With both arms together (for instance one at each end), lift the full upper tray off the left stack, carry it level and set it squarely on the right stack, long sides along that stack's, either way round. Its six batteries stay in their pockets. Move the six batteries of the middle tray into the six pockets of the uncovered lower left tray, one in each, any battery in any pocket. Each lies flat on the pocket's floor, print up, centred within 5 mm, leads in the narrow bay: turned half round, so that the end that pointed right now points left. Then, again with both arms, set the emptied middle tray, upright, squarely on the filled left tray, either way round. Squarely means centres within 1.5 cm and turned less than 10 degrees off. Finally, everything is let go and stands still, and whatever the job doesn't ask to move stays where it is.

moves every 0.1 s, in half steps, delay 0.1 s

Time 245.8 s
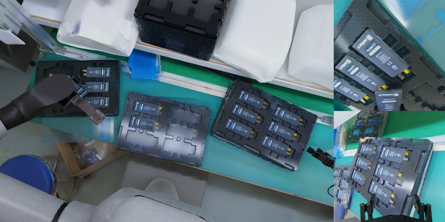C579 R629720254451562562577564497071e620627170 L408735318477592532439512422042e375638245

L410514563521408502490
L437510548518434503490
L453506539514452504490
L475506522507474502490
L489504512502488501490
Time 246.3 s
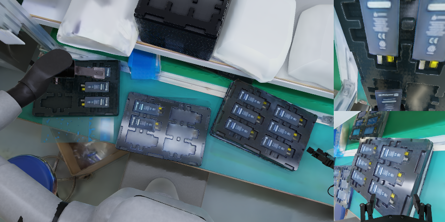C579 R629720254451562562577564497071e620627170 L390738330456587524498525403042e381645255

L497502503
hold
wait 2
L502502499
L504506499
L504514499500502500490
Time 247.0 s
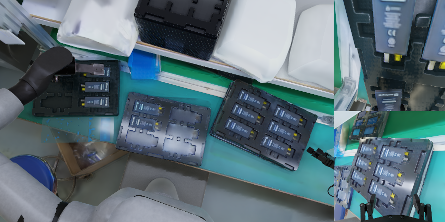C579 R629720254451562562577564497071e620627170 L389739331455587523502526403042e382646256

L502520499
L502518499
L502512499
L501506502500502500514
L499502502500502500512
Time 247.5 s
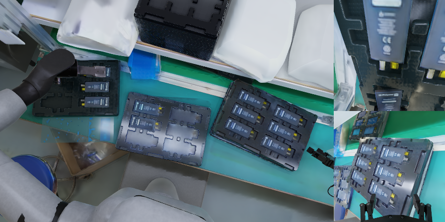C579 R629720254451562562577564497071e620627170 L390742331455587523501526403043e383647257

L501498502500500500509
L501496498
L501486498500502500500
L502478501
L513474494494514500500
